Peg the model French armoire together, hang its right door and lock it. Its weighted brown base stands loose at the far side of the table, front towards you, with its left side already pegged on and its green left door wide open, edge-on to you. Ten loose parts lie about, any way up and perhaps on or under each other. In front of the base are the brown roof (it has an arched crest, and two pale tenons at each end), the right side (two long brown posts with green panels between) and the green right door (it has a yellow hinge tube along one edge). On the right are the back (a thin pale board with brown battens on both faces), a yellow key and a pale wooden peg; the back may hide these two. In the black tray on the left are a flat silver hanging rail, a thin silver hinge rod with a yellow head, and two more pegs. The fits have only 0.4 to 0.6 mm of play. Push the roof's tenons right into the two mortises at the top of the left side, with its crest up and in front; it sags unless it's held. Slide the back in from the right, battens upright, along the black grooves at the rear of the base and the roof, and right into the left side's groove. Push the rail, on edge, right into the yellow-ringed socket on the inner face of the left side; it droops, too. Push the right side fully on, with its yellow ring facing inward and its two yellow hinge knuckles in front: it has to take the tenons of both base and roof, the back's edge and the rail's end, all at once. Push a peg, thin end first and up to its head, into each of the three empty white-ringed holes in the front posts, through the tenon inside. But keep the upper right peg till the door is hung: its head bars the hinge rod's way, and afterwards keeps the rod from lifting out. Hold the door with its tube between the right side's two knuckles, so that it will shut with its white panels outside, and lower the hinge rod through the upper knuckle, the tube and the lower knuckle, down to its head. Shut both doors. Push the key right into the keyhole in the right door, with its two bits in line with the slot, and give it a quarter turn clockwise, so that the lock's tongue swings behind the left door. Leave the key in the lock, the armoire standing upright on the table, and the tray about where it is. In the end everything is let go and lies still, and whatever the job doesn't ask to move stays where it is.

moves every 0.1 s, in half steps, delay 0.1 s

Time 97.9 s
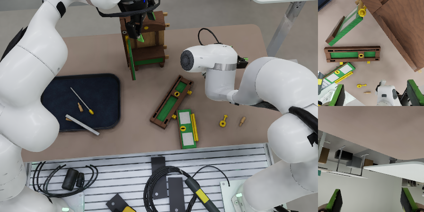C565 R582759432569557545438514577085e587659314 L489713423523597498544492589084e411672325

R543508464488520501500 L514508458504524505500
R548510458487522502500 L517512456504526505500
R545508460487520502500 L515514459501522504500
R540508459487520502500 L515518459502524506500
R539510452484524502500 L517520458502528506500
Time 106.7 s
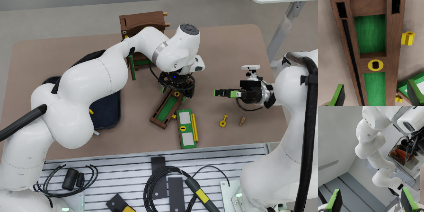C565 R551742378410461480457577547085e600668339 L512784396487597478586499449084e430693336

L496524495
L496512498
L497508500
L496510498
L498514497
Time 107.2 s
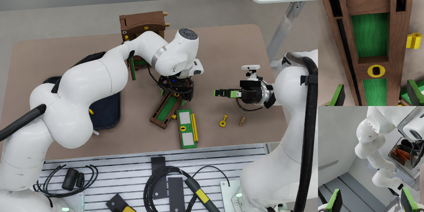C565 R551742378410461480457577547085e600668339 L511789395487597478586499449084e430692336

L496516498
L496514498
L497510500500500500460
L499502498500500500460
L500500500500500500460
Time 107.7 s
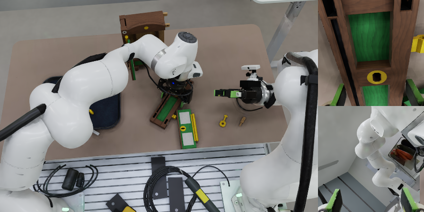C565 R551742378410461480457577547085e600668339 L511792394487597478586499449077e430692337

L500500500500500500460
L500500500500500500460
L500500500500500500460
hold
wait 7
L500470500499500496490
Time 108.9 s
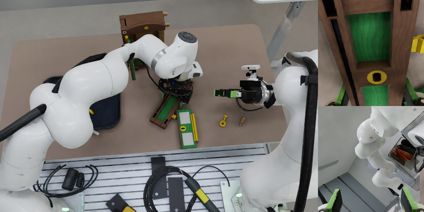C565 R551742378410461480457577547085e600668339 L511792394487597477586499449073e429692336

L500440500501498492490
L496428501501498492490
L489444491500498480490
L491460487501496467490
L475456486504494460490
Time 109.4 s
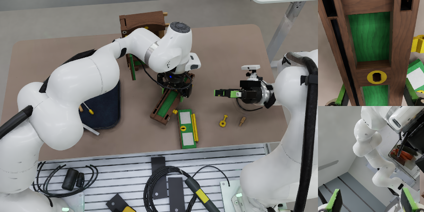C565 R551742378410461480457577547085e600668339 L511779394500598478586489450073e423683332

L469446478503496463490
L473444473503496463490
L471446474504496465490
L476462480502498476490
R472500498 L479462481502498482490
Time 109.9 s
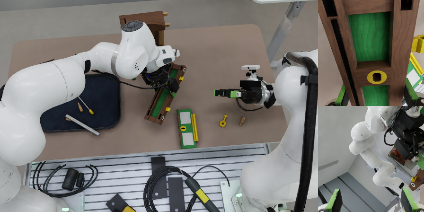C565 R551742378410461480457577547085e599668339 L504764390532593482580463453073e407666317

R442500495 L484458482501498477490
R427502494 L474450481504496475490
R430502496 L471450477504496475490
R436500500 L478452479503498473490
R435500495 L476454480503498473490
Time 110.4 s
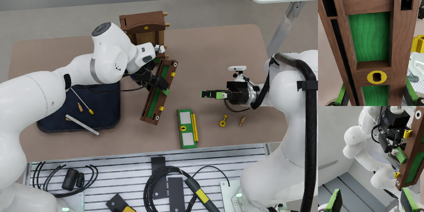C565 R537742377410461480456577547085e595667337 L499752385552584485572448454073e400660302

R431502493 L474456481504498475490
R432502497 L478456479504496475490
R434500498 L480460482502496476490
R433500496 L479464485502498476490
R436500497 L485468486504498475490
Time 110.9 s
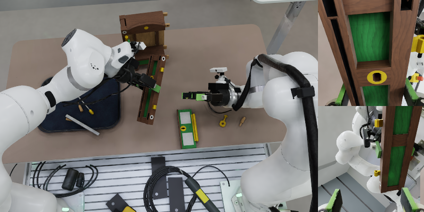C565 R520742375410461480456577547085e590666335 L493741382570570490560434455073e395657288

R439502497 L486474488504496478490
R462502498 L492486489502498486490
R471500501 L499492491502500489490
R472500503 L500494497502500489490
R464500498 L498496497502498489490
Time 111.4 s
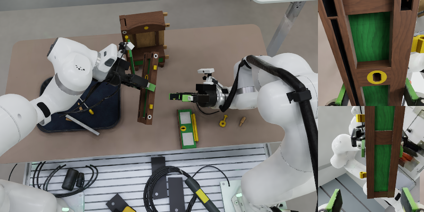C565 R508742375410461481457577547085e587666334 L490736380581559493550426454073e392657282

R472502498 L498494494501498492490
R481502501 L498494494501500492490
R484502502 L499496496501500494490
R483502500 L499498498501500494490
R484502502 L500498497501500494490
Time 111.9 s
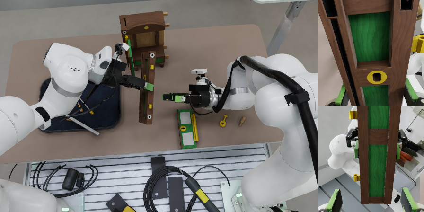C565 R502742374410461480457577547085e585666334 L490734380585553495545424454073e392657280

R484502502 L499498496
R484502502 L499498496499500496490
R491502501 L502496496
R497502502
hold
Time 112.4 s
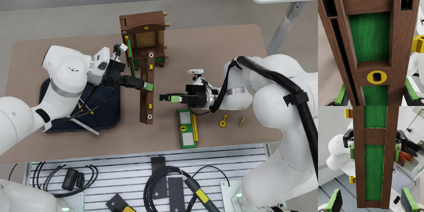C565 R499742374410461480457577547085e584666334 L490734380587549496542422454073e391657280

hold
hold
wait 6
R477488495
R456478490499502498500
R452478488
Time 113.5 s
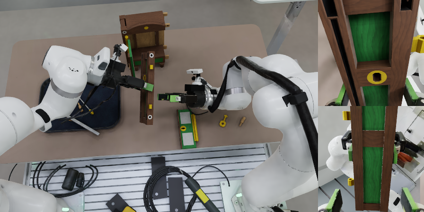C565 R497741374410461481457577547085e583666333 L490734379587549495542422454073e391657280

R464482491
R476488498
R474492494
R478490494
R490492497
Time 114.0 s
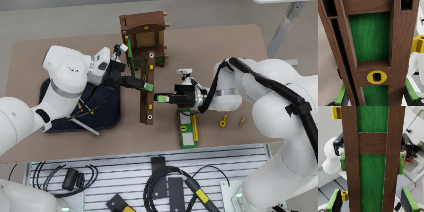C565 R488737371410462481457577547085e582664329 L490734379587550495542422454073e391657280

R493494500
R489496498
R485494496
R485494496
R488494497
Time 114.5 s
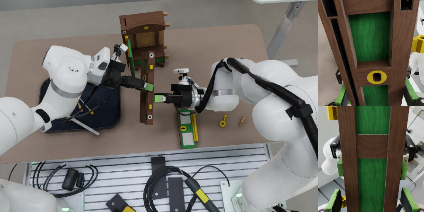C565 R485736371410462481457577547085e581664327 L490734379587550495542422454073e391657280

R493496497
R496498498500500500460
R500498500500500500460
R500498500500500500460
R500500500500500500460
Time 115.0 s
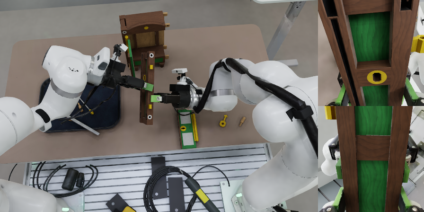C565 R484735371410462481457577547073e581664327 L490734379587550496542422454073e391657280

R500500500500500500460
R500500500500500500460
hold
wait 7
L500500500500500500514
L500500500500500500512
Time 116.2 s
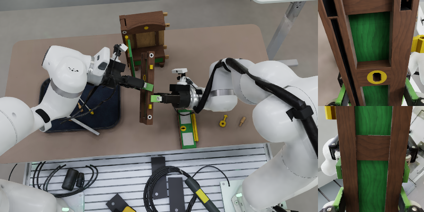C565 R484735371410461481457577547073e581664327 L490734379587550496542422454073e391657280

L500500500500500500512
L497502502501500502506
L497502502
hold
hold
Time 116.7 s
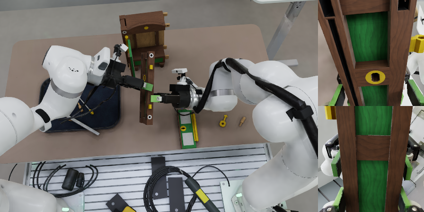C565 R484736371410462481458577547073e581664327 L490734379587550495542422453084e391657280

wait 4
L481490501
L460478502
R508492514515506497490 L450474499508504504500
R517484530530512493490 L456482497517508513500
R529482548529510492490 L472494495519510516500
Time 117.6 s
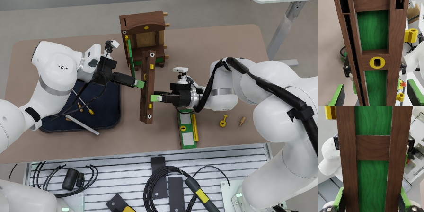C565 R484735373409464482460574554073e582663326 L482730380585553496544426449084e390657276

R532486555524508492490 L478502496519510516500
R531496557521506495490 L483508497518510514500
R530500555519506496490 L482510496515510514500
R531502557519504496490 L481512494515512514500
R534506561516504496490 L478514494516512516500
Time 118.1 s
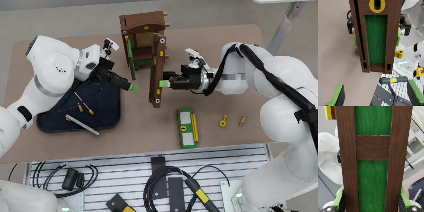C565 R493732387406473482468562572073e585662325 L476730379577564498547442434084e389658271

R522502541510502497490 L488508494510506510500
R520506538510502497490 L488510494509506509460
R524512544515502497490 L481518494513510511460
R535512566515504497490 L475522493515512514460
R525508541509502499490 L485512493510508510465
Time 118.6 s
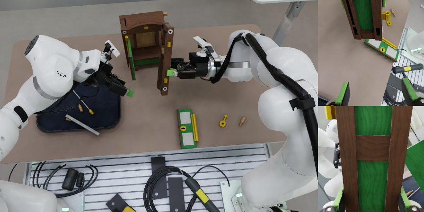C565 R500733401404478482473553580073e586665331 L472734378569572500546456423067e389659268

R517512534509500499490 L487514492510508510474
R523516545515502497490 L480520492512512513483
R536520568515504497490 L473524490513512515493
R525514541509502499490 L483514493509508509500
R519514533509500499490 L483516493509508509500
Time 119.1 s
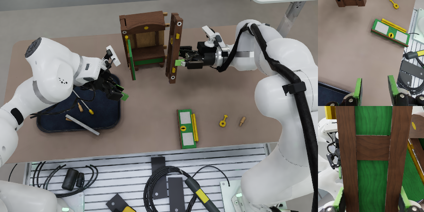C565 R507737414403481483476544586073e587669340 L467738376561580502543469415037e389659265

R522522544514500495490 L477522492509514513500
R533528563514502495490 L470526489512514516500
R521518539509500499490 L483516493507508510500
R518518532510500497490 L481518491507508510500
R522526544515502497490 L473522490509514513500
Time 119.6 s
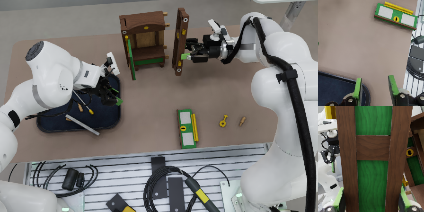C565 R513742425403485482478536591073e587674349 L461743374552585503537480409037e389660262

R534534561515502497490 L467526489512516516500
R521524536509500499490 L480516492509510509500
R516522533510500497490 L481518491507510510500
R519526540516502496490 L475524489509514513500
R531542557518502494490 L469528488509516516500
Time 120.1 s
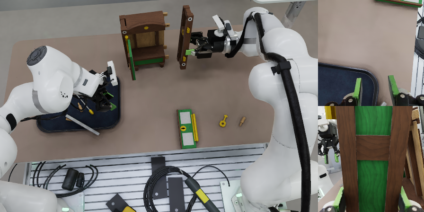C565 R519748436402490483481525595073e588680356 L454748372542590504527492404037e389661259

R521530536510500497490 L480518492506510508500
R511528532515500497490 L477520492505510511500
R509534540525502494490 L467526489509518516500
R513542545523502494490 L468528486509516516500
R481528531516500496490 L465530488508518519500
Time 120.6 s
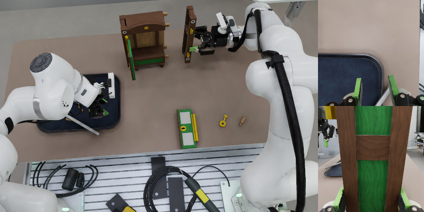C565 R524758447401497484484508598073e589688363 L447754369531595506515501401037e389662256

R446514521518500494490 L458534486510524525500
R451504513512500496490 L473522490506514515500
R483502507 L476520490505516514500
R514500505 L466528487505524521500
R507498503 L459536485506526525500
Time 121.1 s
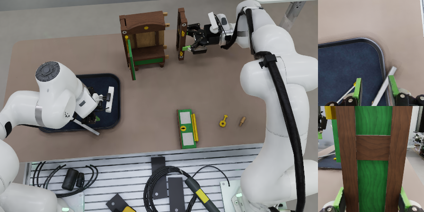C565 R518761451401500484484499599073e586692366 L438761366516598508495509401037e389663252

R493500500 L465528488506524523500
R496502501 L478516494503514515500
L484514494501514514500
L484514494502518516500
L484516494501516514500
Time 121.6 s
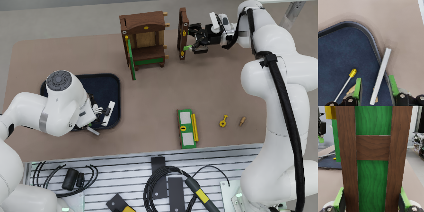C565 R518761451401500484484499599073e587692366 L431766364500599510475510404037e390664251

L490510497501510509500
L490508497500510510500
L490508497501516514500
L488510497499516516500
L492508499498510511500
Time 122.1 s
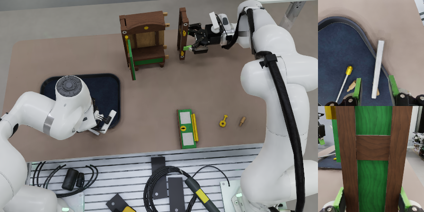C565 R518761451401500484484499599073e587692366 L428769363490599512462507408037e391664251

L493508497497516517500
L493506497498526524500
L499502498497514517500
hold
hold
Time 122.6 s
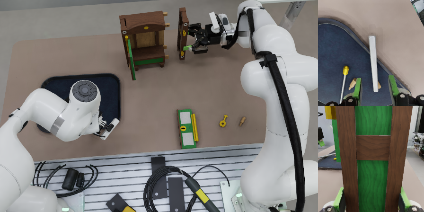C565 R518761451401500484484499599073e587692366 L427770362477597513450500413037e393663253

hold
hold
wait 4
L492528503
L487550507499502498500
L487554509
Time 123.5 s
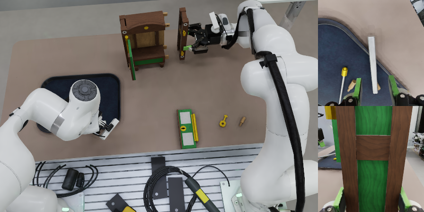C565 R518761451401500484484499599073e587692366 L426773362478597511450499414037e393663255

L490536510
L493524507
L494526505
L494524505
L496512505
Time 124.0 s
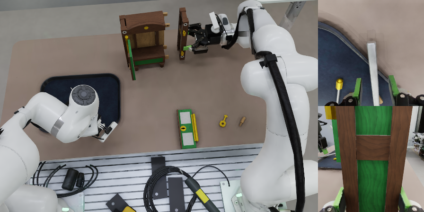C565 R518761451401500484484499599073e587692366 L424782363479597511449499414037e395660261

L496508505
L498510504
L495516504
L495516504
L495514504
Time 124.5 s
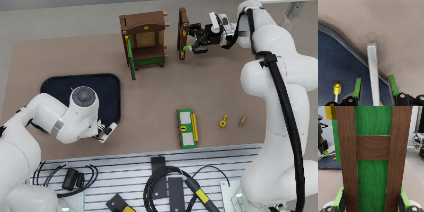C565 R518761451401500484484499599073e587692366 L423785364479597511449499414037e396660264

L498508504501500502463
L500502503501500502463
L500500503500500500466
L500498503500500500475
L498500501500498500484
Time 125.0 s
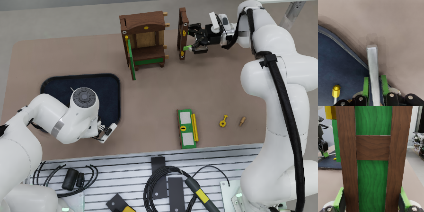C565 R518761451401500484484499599073e587692366 L423787364478597511449499414014e396660265

L498500501500498500488
L500500500500500500488
L500500500500500500488
hold
hold
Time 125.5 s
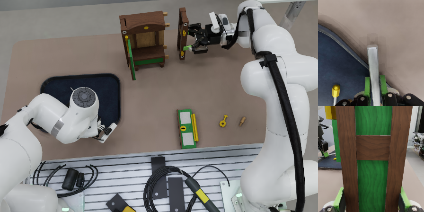C565 R518761451401500484484499599073e587692366 L423787364478597511450499414012e396660265

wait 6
L507462500501500504490
L513424498499498508490
L533426498504496522490
L546462499506494533490
L552492517517494534490
L545486534521494529490
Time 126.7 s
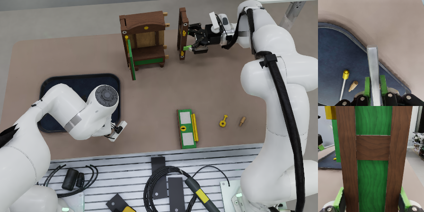C565 R518761451401500484484499599073e587692366 L430775364462591515453494412012e399661263

L540480542529496523490
L546486541532494521490
L548484547535496514490
L551482550535496512490
L551480550536498509490
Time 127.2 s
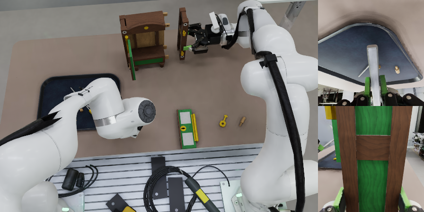C565 R518761451401500484484499599073e587692366 L442770374445575536457511410012e406659278

L554482545536498506490
L534490530521498502490
L531488529522498499490
L542482538530498498490
L540486525524500500490
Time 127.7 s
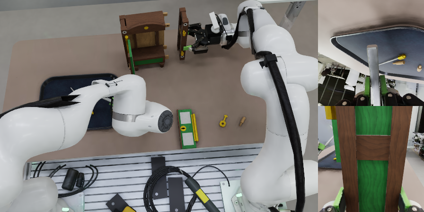C565 R518761451401500484484499599073e587692366 L454766384442562553459534415012e405660298

L536490526522498499490
L544480537531500495490
L541482520523502498490
L535490522522500496490
L544482537530500491490
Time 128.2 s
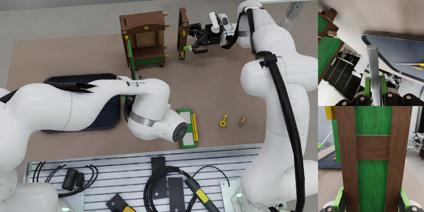C565 R518761451401500484484499599073e587692366 L464762390444551565461553425012e405666317

L541488520521502495490
L536488516521500495490
L544478530531500488490
L563476529535502487490
L561482523535500487490
